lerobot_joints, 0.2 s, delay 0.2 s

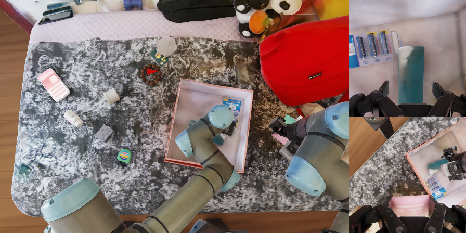R joints 55 -100 103 -94 -91 9, 416 -384 315, 0 -1 -100, 69 73 0, 73. L joints 36 -59 94 -126 -90 -121, 488 -182 57, 0 0 -100, -93 38 0, 88. Camera 328 -37 1097, 21 0 -98, -2 -100 0
{"right_j1.pos": 54.7, "right_j2.pos": -100.3, "right_j3.pos": 103.0, "right_j4.pos": -93.5, "right_j5.pos": -90.6, "right_j6.pos": 8.6, "right_grip.pos": 84, "left_j1.pos": 36.4, "left_j2.pos": -59.3, "left_j3.pos": 94.3, "left_j4.pos": -125.6, "left_j5.pos": -89.7, "left_j6.pos": -120.7, "left_grip.pos": 100}

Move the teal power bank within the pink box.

{"right_j1.pos": 54.7, "right_j2.pos": -100.3, "right_j3.pos": 103.0, "right_j4.pos": -93.5, "right_j5.pos": -90.6, "right_j6.pos": 8.6, "right_grip.pos": 37, "left_j1.pos": 36.4, "left_j2.pos": -57.9, "left_j3.pos": 95.5, "left_j4.pos": -128.3, "left_j5.pos": -89.7, "left_j6.pos": -120.8, "left_grip.pos": 89}
